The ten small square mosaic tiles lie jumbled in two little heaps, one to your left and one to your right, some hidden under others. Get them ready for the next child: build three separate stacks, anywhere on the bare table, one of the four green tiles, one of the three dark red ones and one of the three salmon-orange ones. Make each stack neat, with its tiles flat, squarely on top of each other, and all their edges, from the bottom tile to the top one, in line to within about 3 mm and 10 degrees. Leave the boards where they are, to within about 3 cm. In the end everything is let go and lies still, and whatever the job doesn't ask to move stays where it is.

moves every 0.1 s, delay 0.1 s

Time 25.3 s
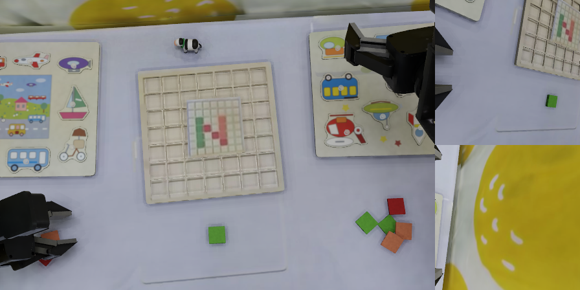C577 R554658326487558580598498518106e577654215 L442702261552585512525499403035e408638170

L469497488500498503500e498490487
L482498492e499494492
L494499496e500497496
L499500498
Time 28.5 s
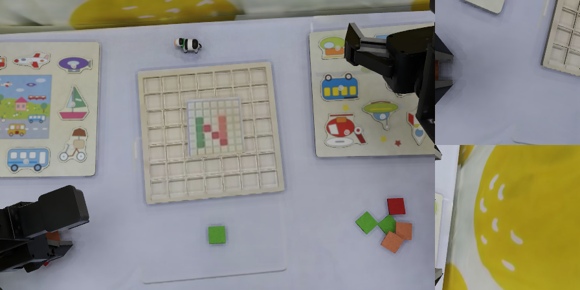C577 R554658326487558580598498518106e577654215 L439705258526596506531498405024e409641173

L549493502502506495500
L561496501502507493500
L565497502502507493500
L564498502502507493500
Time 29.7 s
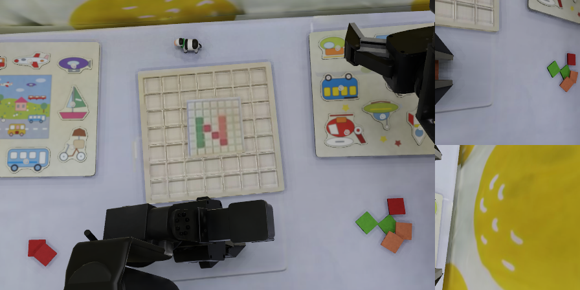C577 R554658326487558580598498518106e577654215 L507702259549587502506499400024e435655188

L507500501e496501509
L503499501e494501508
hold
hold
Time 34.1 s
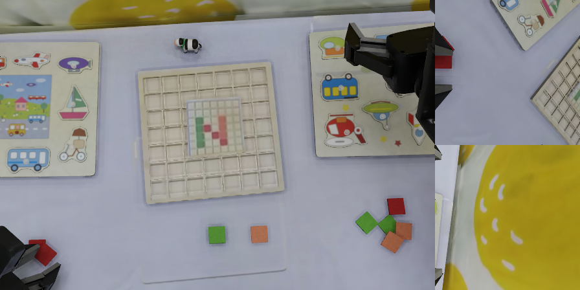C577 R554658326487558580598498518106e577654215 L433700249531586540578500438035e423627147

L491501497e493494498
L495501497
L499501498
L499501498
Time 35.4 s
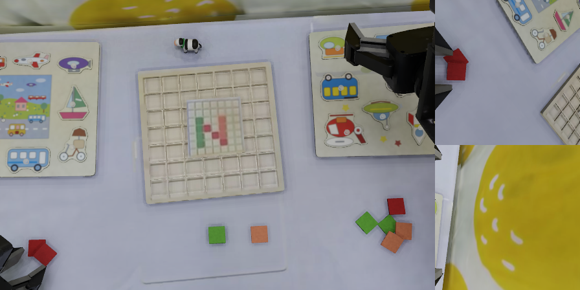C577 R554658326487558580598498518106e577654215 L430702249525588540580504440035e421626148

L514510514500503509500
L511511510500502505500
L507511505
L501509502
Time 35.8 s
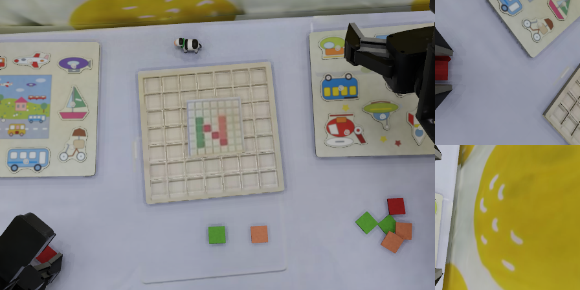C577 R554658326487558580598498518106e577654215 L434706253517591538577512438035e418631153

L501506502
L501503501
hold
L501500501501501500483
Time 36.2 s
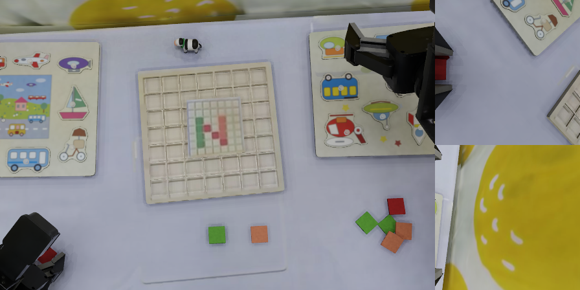C577 R554658326487558580598498518106e577654215 L434708253517591538577512438035e418632154

L500500501501501500483
L499501500500500500488
L499501500500500501494
L500501500500500501495
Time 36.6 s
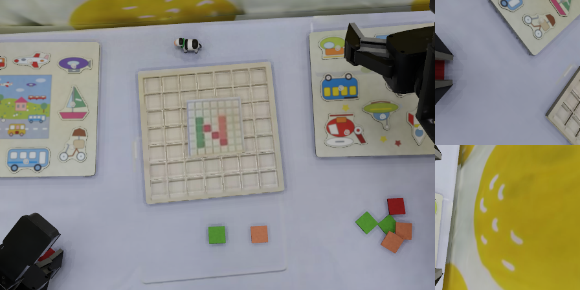C577 R554658326487558580598498518106e577654215 L434708253517590539577513437024e418632154

L500501500499500500494
L500501500499499500504
L500498500
L500495500
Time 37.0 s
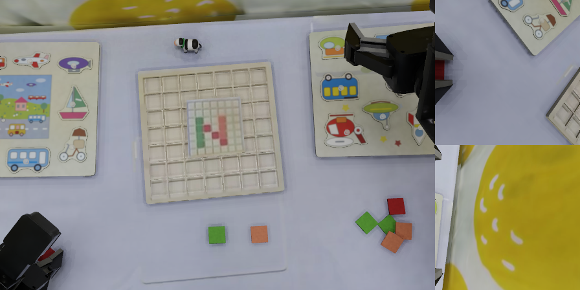C577 R554658326487558580598498518106e577654215 L434708253517591538577512437024e418632154

L503490501500502500500
L504488501500503500500
L517489502500510498500
L530491503499517497500
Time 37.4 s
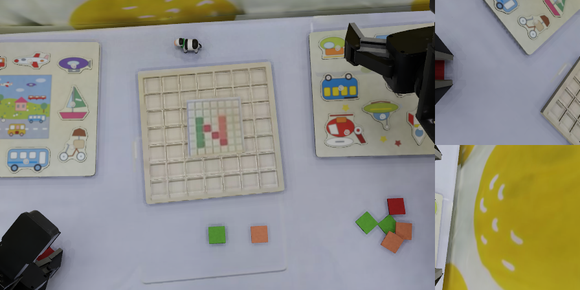C577 R554658326487558580598498518106e577654215 L436705253519591537574512434024e415632156

L544493507499526495500
L553496509499531494500
L555499509498532495500
L556499509498532495500
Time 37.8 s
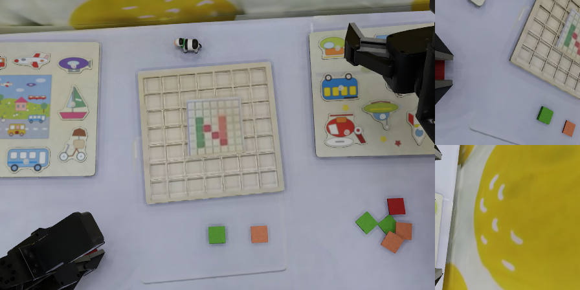C577 R554658326487558580598498518106e577654215 L452703254535590526550505414024e405633165

L547498509500528495500
L538499508500523496500
L525500506499515497500
L515499506500509499500
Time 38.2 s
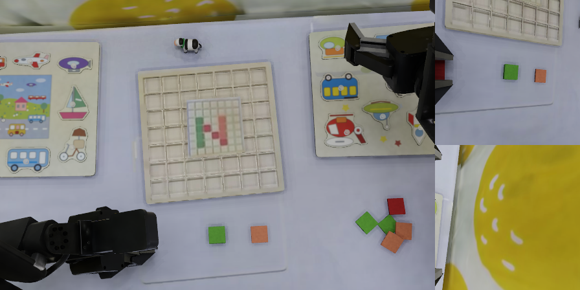C577 R554658326487558580598498518106e577654215 L473702256549587504509500400024e400639184

L507499503501504500500
L503499502
hold
hold
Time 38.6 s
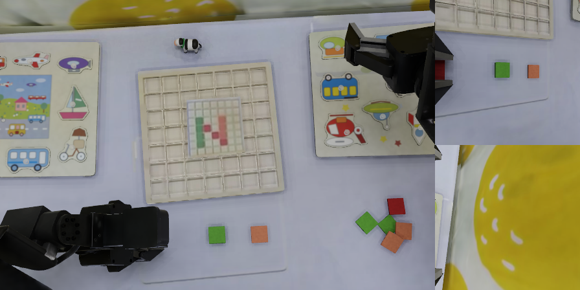C577 R554658326487558580598498518106e577654215 L475702257550587502504500400024e401641189

hold
L509502501
L517503501
L521506501
L520509501
L512510501
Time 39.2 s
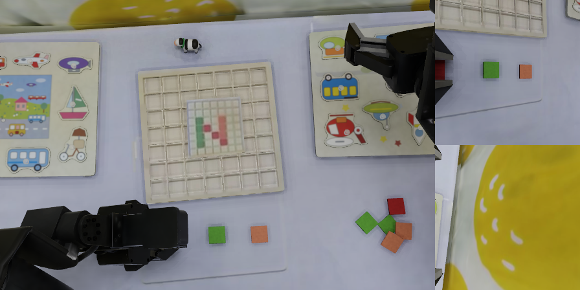C577 R554658326487558580598498518106e577654215 L482704258550587502504501400024e405644190

L506509500
L502507501
L501504500
L500502501
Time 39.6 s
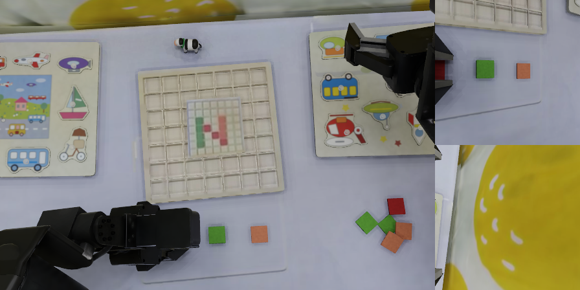C577 R554658326487558580598498518106e577654215 L484707258550587502504500400024e407646191

hold
hold
hold
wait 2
L500500500499499499514
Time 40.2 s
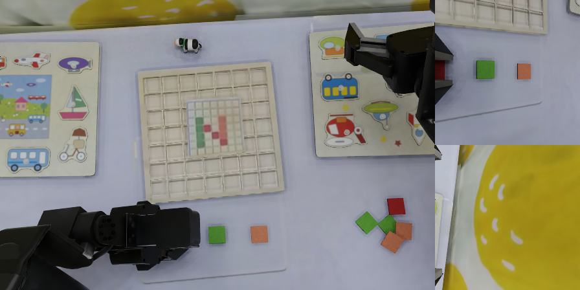C577 R554658326487558580598498518106e577654215 L484708258550587502504500400024e407646191

L500500500500499500512
L499495500500500500509
L500490498
L499486499
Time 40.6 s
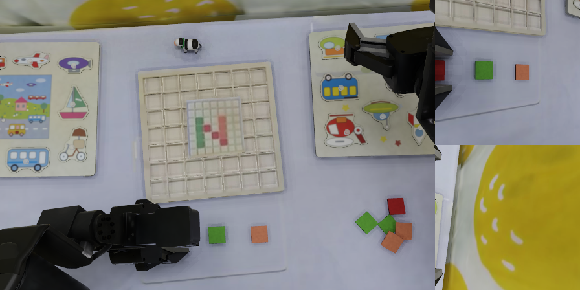C577 R554658326487558580598498518106e577654215 L484706258550586502504500400035e407646191

L499483500
L499489500
L499496501
hold
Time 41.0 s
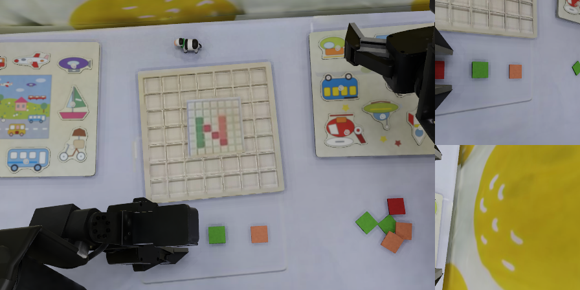C577 R554658326487558580598498518106e577654215 L485701258551586502504500400036e406646191

hold
L498500501e500500499
L494500505e501500497
L488500510501500499500e502500494
L480500513501500498500e503499490
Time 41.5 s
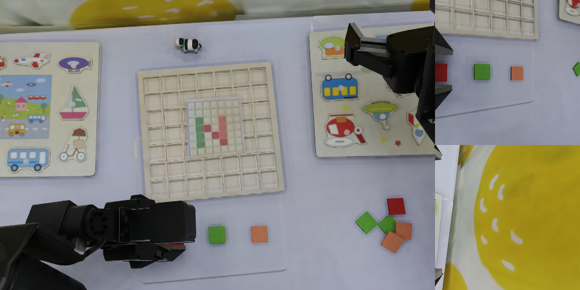C577 R554658326487558580598498518106e577654215 L483701259551586502503500400036e407646190

L472501513500500498500e504499487
L464501513e505499485
L455502510500499499500e504498483
L448503505e504496481
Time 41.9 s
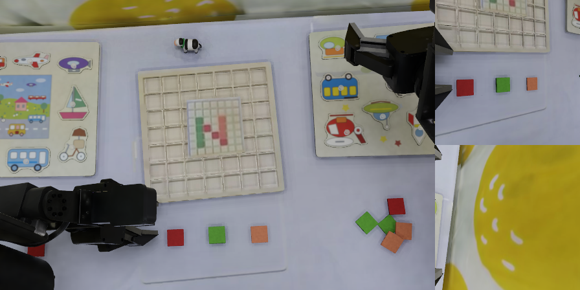C577 R554658326487558580598498518106e577654215 L471701265553585502502501400036e408646186

L441504499500499501500e504496480
L438503492500499502500e505495480
L437502486499499503500e504494480
L439502481499498503500e504494481
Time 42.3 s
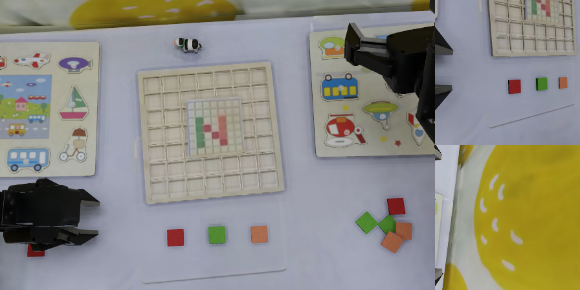C577 R554658326487558580598498518106e577654215 L448701263553585502501502400036e410644178

L445501479499498504500e504494483
L454501478498499504500e503494486
L466500482499499502500e502495490
L479500489e501497493
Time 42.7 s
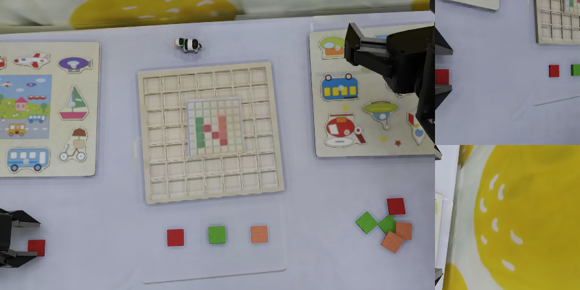C577 R554658326487558580598498518106e577654215 L428701256549587501501501400036e411642172

L492501494e501499497
L499501498
hold
hold
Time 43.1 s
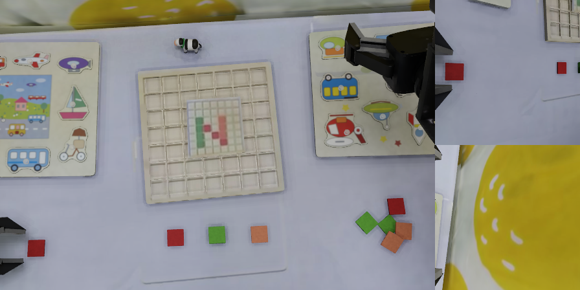C577 R554658326487558580598498518106e577654215 L424701254548587502502501400036e412641171

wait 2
L506503499
L513505499
L516508500500500498500e494496499
L515510500e491494500
L508512497
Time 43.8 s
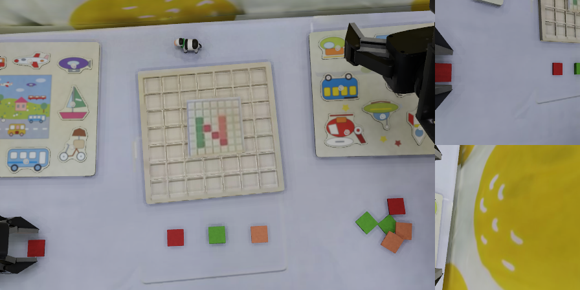C577 R554658326487558580598498518106e577654215 L429704254550587502502501400036e412641170

L505512498
L501509499
L500505501
L500503501e492497502
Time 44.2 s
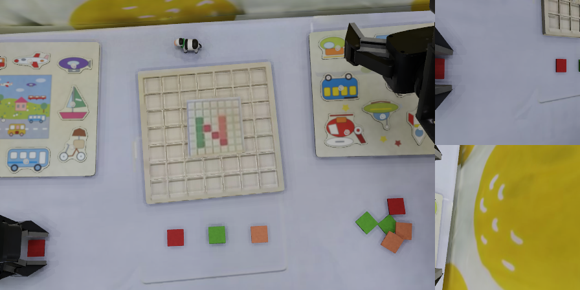C577 R554658326487558580598498518106e577654215 L431708253550587501502500400036e411641171

Le492496501
L500501499499500500482
L501500500500500499482
L500500500500500499488
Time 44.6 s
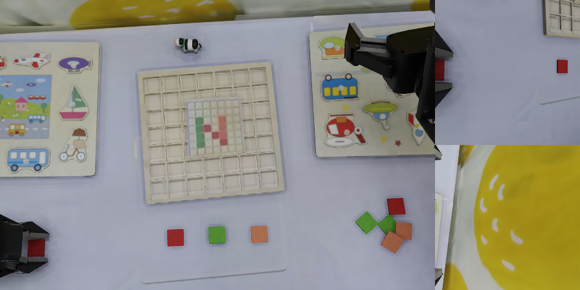C577 R554658326487558580598498518106e577654215 L431708254550587501502500400027e409640171

L499501499500500500494
L499501499500500500494
L499501500500500500494
L499498500499500501504
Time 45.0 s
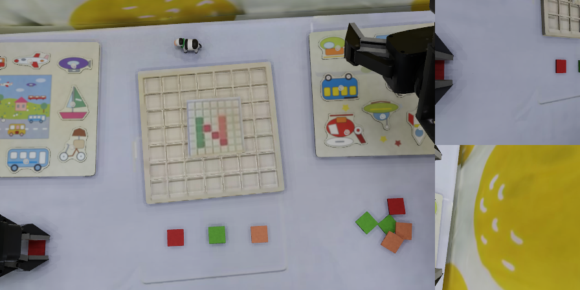C577 R554658326487558580598498518106e577654215 L431708254551586501502501400024e409640171

L499495499
L502489501
L504486501
L519487502
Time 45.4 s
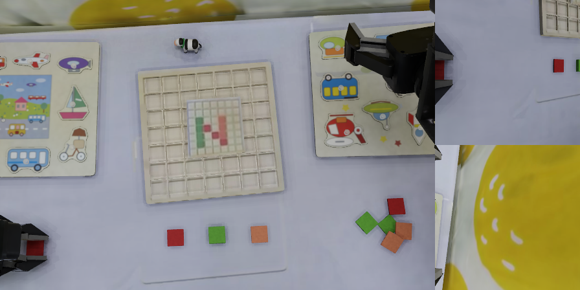C577 R554658326487558580598498518106e577654215 L431705254550587500502499400024e409640171

L532490503e505501496
L549493503501500499500e510505499
L558496504
L565497505500500498500
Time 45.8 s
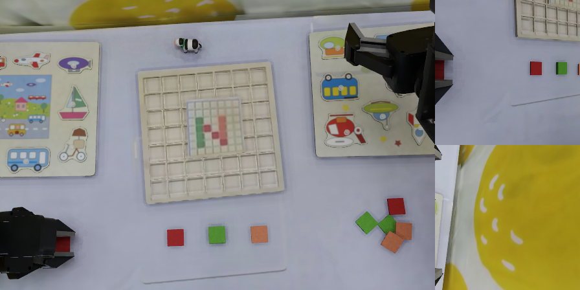C577 R554658326487558580598498518106e577654215 L445703255549587501503500400024e413641170

L565497506
L556497505
L547497505501500499500
L531498504e503505509
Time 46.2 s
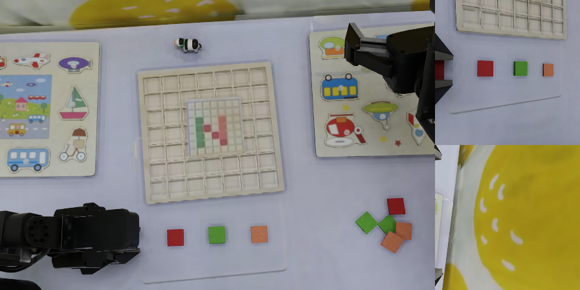C577 R554658326487558580598498518106e577654215 L467702256550587501504499400024e423647172

L520498502e494502508
L507499501
L503499501
hold
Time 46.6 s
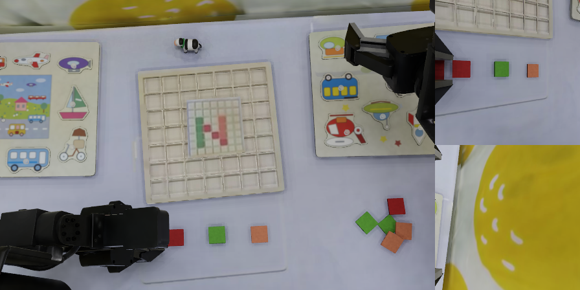C577 R554658326487558580598498518106e577654215 L476702257550587502504500400024e424648175

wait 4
L509501501
L518503501
L522506501
L521508501
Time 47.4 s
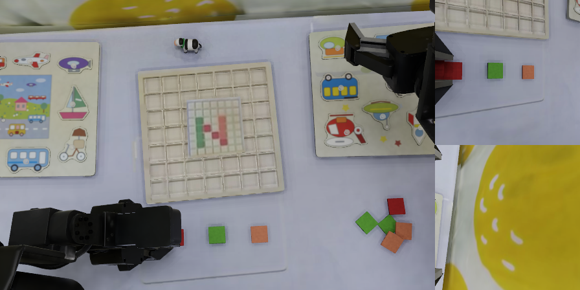C577 R554658326487558580598498518106e577654215 L480703258549587502504501400024e426649176

L513509500e497502507
L507509499e491500506
L501506499
L502503499
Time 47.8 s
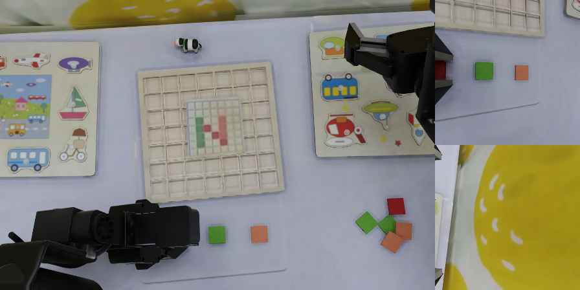C577 R554658326487558580598498518106e577654215 L484706258550587503504501400024e426650178

L501502499
L500502499
Le493499503
L500502499e492499503
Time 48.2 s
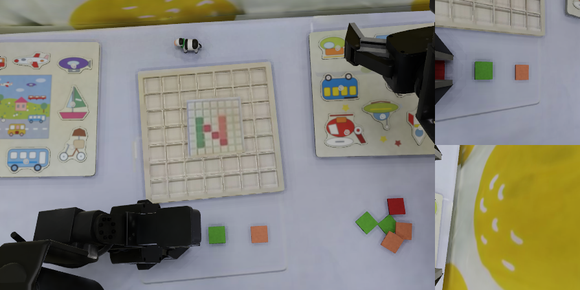C577 R554658326487558580598498518106e577654215 L484707258550587502504500400024e426650178

hold
hold
hold
hold
L500500500500499500514
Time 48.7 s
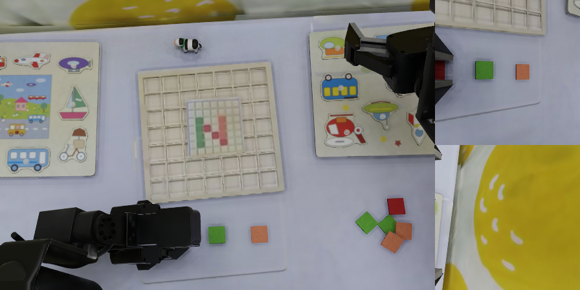C577 R554658326487558580598498518106e577654215 L484707258550587502504500400024e424650179

L500500500500499500512
L501499499500500499509
hold
L500494499
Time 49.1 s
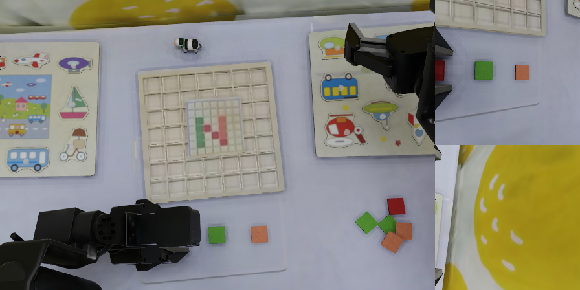C577 R554658326487558580598498518106e577654215 L484707258550586503504500400035e424650179

L500490500
L497482500500499501500
L495476500
L485478500500496499500e489494495
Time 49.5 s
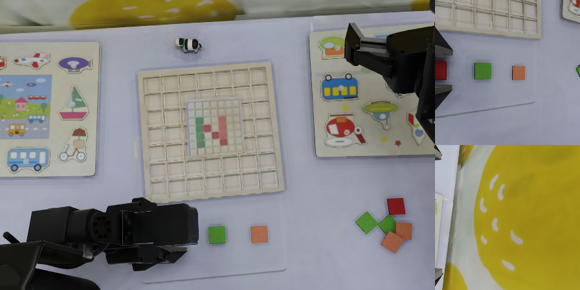C577 R554658326487558580598498518106e577654215 L484701258550587503505500400035e423650178

L473483500500493500500e486491489
L457490501500490501500
L450495500500487500500
L443499500500486501500
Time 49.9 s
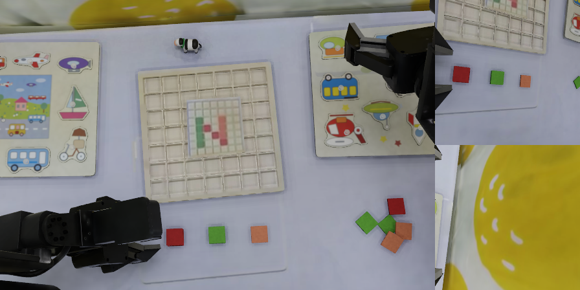C577 R554658326487558580598498518106e577654215 L474695259550586507514500401035e419647175

L444500499500487501500
L451501500500489501500
L459501500499490501500
L473501499499493501500
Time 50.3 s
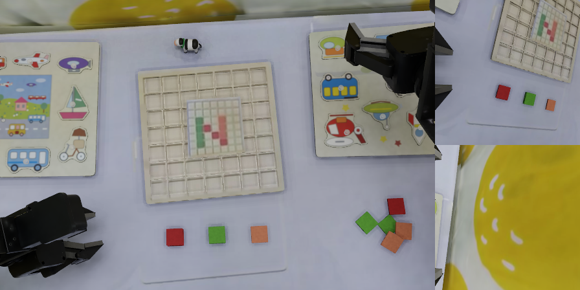C577 R554658326487558580598498518106e577654215 L451695259548586517533500406035e416640166

L484501499500496500500
L493501499
L497501499
hold
